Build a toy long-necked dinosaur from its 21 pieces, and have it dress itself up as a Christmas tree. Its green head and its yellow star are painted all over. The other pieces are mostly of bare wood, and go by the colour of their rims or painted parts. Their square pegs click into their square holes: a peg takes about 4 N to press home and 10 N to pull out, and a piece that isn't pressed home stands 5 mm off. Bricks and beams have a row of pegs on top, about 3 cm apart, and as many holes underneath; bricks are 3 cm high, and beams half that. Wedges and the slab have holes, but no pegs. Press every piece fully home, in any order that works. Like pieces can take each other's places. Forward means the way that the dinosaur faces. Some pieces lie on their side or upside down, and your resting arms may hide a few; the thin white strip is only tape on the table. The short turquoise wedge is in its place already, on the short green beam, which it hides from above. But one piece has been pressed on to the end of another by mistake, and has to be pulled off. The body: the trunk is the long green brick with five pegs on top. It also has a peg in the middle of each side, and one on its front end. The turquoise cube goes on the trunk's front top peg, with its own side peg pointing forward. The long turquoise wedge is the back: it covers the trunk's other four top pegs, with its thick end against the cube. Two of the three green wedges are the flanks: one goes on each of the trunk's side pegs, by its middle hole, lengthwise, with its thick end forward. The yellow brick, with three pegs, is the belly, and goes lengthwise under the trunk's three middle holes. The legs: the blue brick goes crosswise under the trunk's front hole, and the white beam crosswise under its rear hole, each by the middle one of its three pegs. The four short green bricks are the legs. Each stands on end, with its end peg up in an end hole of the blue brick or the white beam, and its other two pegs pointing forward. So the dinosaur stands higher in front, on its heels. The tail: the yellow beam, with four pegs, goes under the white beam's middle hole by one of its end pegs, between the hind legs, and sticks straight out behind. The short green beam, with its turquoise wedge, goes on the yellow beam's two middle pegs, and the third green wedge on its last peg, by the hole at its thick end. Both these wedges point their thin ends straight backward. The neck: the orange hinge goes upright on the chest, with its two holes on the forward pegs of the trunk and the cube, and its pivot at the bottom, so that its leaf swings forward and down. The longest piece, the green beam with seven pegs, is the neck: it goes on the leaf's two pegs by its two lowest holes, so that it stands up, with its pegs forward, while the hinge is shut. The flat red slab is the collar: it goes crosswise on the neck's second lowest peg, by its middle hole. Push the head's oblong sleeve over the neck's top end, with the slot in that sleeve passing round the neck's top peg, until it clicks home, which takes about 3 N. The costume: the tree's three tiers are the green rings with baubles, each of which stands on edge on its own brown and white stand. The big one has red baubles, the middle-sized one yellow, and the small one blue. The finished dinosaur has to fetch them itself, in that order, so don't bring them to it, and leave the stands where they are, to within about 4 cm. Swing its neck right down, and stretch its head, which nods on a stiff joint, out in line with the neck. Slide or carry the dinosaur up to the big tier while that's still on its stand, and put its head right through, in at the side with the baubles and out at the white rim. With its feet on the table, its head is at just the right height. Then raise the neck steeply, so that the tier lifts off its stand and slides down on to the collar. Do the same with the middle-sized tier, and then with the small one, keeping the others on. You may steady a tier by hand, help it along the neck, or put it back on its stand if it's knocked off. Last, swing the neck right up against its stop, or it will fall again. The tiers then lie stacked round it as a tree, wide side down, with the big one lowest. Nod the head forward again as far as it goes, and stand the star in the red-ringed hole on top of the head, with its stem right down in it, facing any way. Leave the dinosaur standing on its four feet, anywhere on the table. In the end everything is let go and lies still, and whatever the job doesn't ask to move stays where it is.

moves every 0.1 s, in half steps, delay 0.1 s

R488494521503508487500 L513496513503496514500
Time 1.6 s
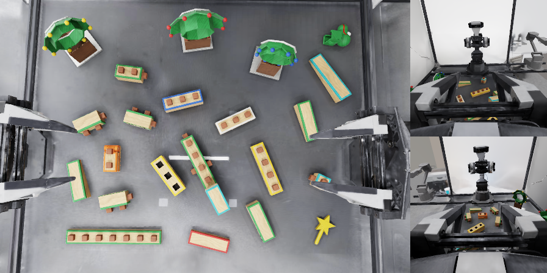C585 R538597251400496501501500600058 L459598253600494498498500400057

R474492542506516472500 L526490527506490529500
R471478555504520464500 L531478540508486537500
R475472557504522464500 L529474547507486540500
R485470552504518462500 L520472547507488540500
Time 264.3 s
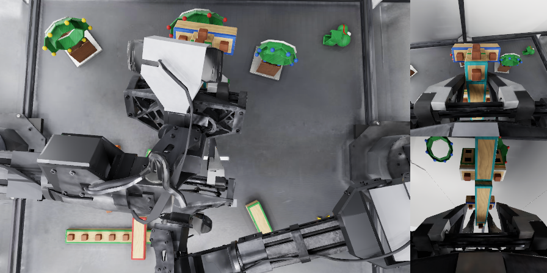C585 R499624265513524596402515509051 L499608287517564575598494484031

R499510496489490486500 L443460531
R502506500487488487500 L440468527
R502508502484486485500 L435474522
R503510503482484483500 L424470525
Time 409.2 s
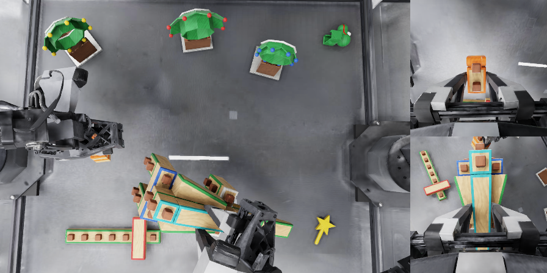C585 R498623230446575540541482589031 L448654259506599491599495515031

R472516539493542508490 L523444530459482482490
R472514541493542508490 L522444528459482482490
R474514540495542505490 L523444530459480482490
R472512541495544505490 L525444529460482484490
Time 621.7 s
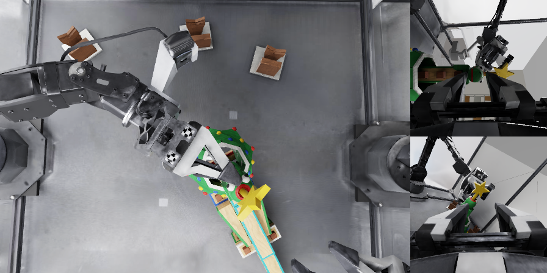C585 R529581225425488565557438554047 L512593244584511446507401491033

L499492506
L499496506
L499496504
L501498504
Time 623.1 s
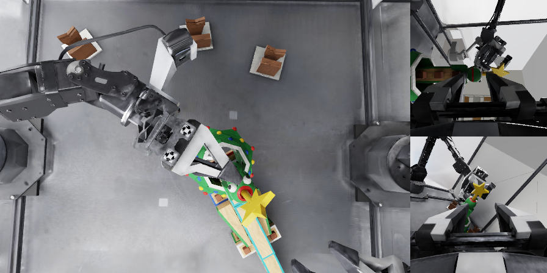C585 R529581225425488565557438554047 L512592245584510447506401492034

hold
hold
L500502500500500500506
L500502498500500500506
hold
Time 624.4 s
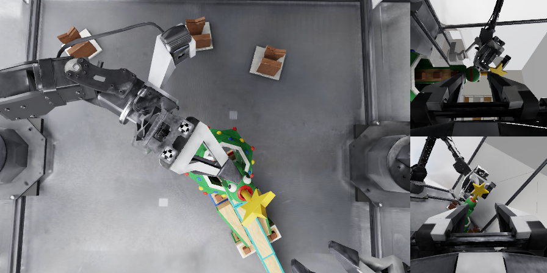C585 R529581225425488565557438554047 L512591246584509447505401491039

L494504510
L493502506
L495506505
L497506505
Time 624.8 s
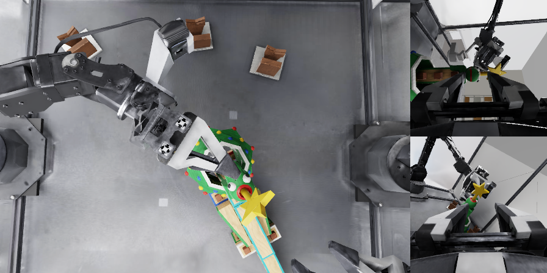C585 R529581225425488565557438554047 L512591247584509447505401491039

L497506503
L498506502
L498506502
L497506503
L498506500
L498504500
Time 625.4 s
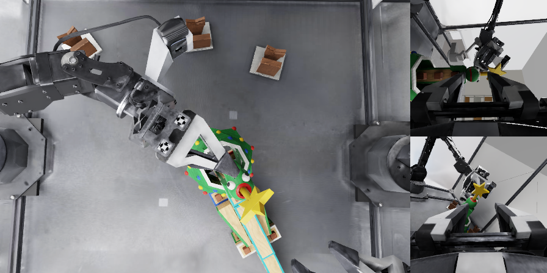C585 R529581225425488565557438554047 L511591247584509447505401491039

L500504498
L500504500
L500504500
L500504498
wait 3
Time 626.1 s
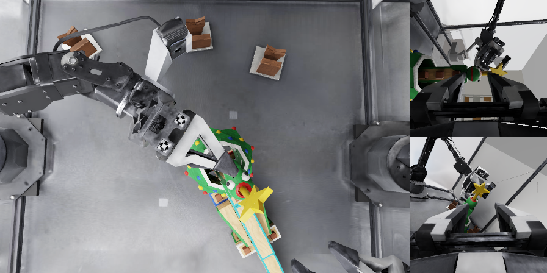C585 R529581225425488565557438554047 L511591247584510447506401492039

hold
L500504500
L500510500
L500512500
L500516502
L500518502
L501520504
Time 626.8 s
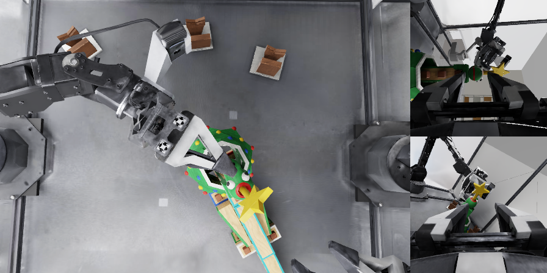C585 R529581225425488565557438554047 L511593247584509447505400492039

L501518504
L503518505
L503520503
L503518503
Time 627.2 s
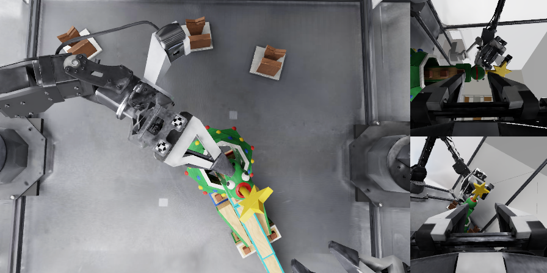C585 R529581225425488565557438554047 L510594247584509447505400492039

L505518503
L505520505
L505520505
L503520505
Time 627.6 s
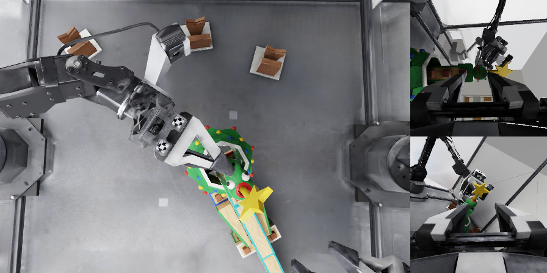C585 R529581225425488565557438554047 L510594247584508447505400492039

L503522503
L503522505
L503522503
L505522503
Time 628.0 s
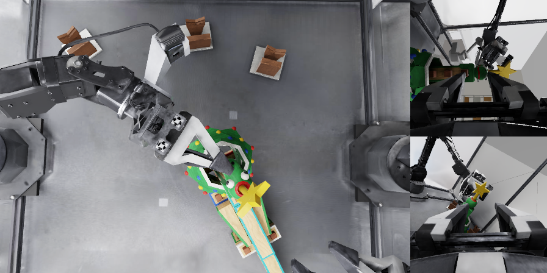C585 R529581225425488565557438554047 L510595248584508447504400492039

L505520503
L504520501
L505518503
L502518502
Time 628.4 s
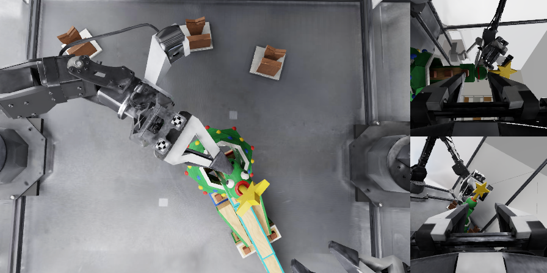C585 R529581225425488565557438554047 L510595248584508447504400492040

L504520501
L504518501
L500500500500500500500
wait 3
L500502500500500500512
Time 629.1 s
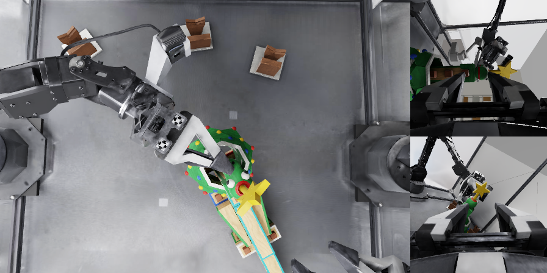C585 R529581225425488565557438554047 L510596248584507447504400493041

L500500500500500502512
L500494502500500500507
L502488500
L500488502
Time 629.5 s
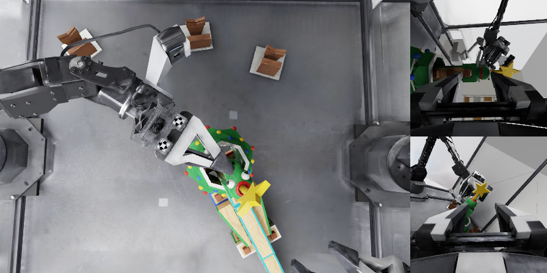C585 R529581225425488565557438554047 L510597248584509447505400492051

L500484502
L498482509
L494478511
L485476524
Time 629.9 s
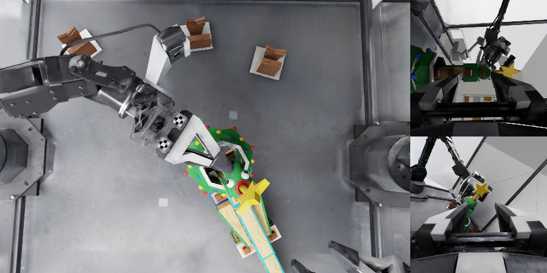C585 R529581225425488565557438554047 L510597248584509447506400492052

L476474530
L465472538
L461476537
L466478530
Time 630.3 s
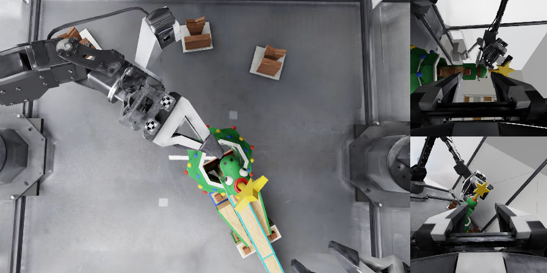C585 R529581225425488565557438554047 L505595255584509447506400492052

L472482522
L475482518
L479486515
L481484514
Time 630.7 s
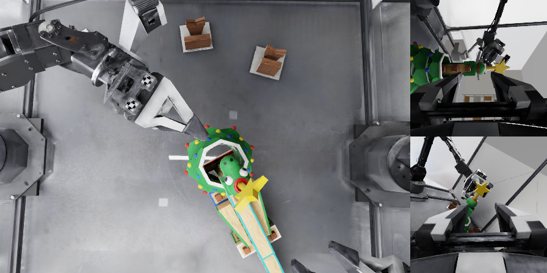C585 R529581225425488565557438554047 L502594259584509447505401492052

L484486512
L487484507
L489486506
L487486507
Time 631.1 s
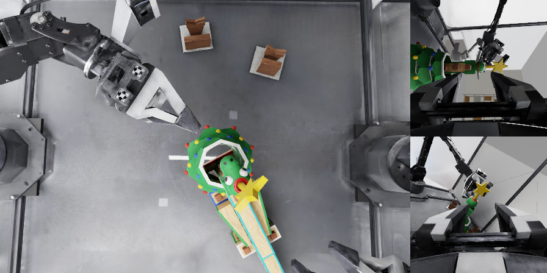C585 R529581225425488565557438554047 L500594261584509447505401492052

L487486507
L489486505
L494488501
L496488501
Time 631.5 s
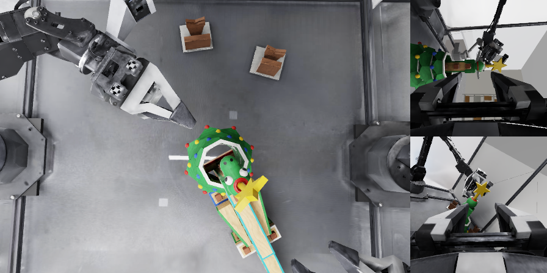C585 R529581225425488565557438554047 L498593262584509447505401491052

L496488499
L496488501
L498490500
L498492498
L498494498
L498494500
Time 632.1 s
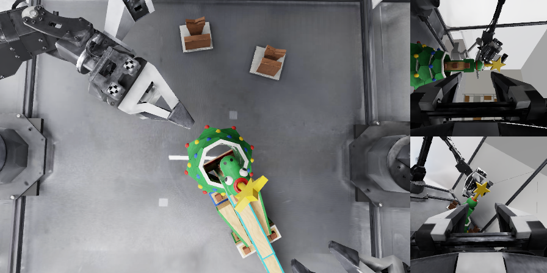C585 R529581225425488565557438554047 L498592262584508447505400492052

hold
hold
hold
hold
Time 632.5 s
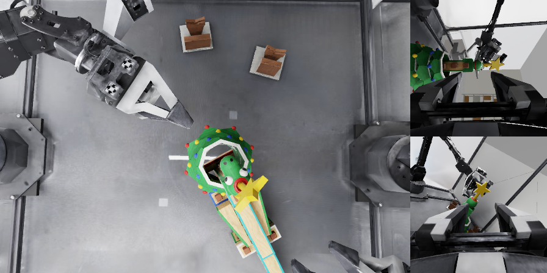C585 R529581225425488565557438554047 L498592262584508447504400492052

hold
hold
hold
hold
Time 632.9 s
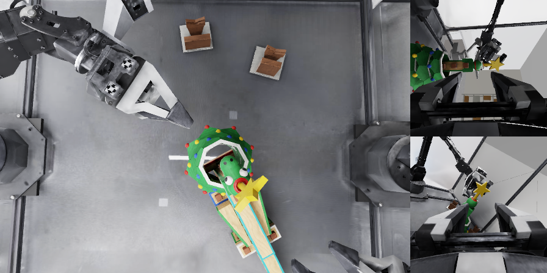C585 R529581225425488565557438554047 L498592262584508447504400492052

hold
hold
hold
hold
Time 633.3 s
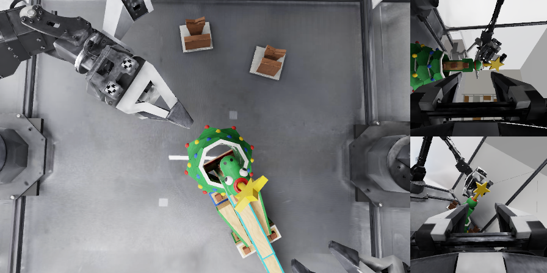C585 R529581225425488565557438554047 L498592262584508447504400492052

hold
hold
hold
hold
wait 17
done
